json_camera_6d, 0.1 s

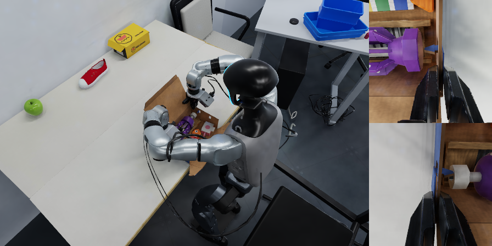R 44 -72 1164, 4 62 78, -58 65 -49, 5. L -84 74 1055, 3 62 79, -60 64 -48, 5. Camera 958, 0 -59 -81
{"right": {"position": [0.044, -0.072, 1.164], "rotation": [0.812, 0.434, -0.390, -0.581, 0.653, -0.486], "gripper": 0.005}, "left": {"position": [-0.084, 0.074, 1.055], "rotation": [0.802, 0.454, -0.389, -0.597, 0.641, -0.482], "gripper": 0.005}}

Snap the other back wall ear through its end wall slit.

{"right": {"position": [0.040, -0.076, 1.161], "rotation": [0.808, 0.448, -0.382, -0.588, 0.652, -0.479], "gripper": 0.001}, "left": {"position": [-0.085, 0.071, 1.053], "rotation": [0.799, 0.460, -0.388, -0.601, 0.639, -0.480], "gripper": 0.001}}
